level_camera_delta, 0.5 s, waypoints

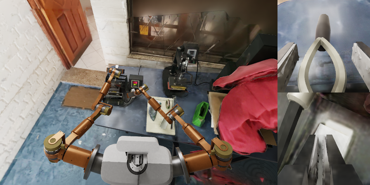R -39 1233 805, -17 87 47, 94 0 33, 2. L -199 1112 1025, 9 73 68, 99 0 -13, 42. Camera 1265, 1 83 56, 100 -1 0

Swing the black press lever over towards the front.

R499503500500500499499 L499501500499501500501
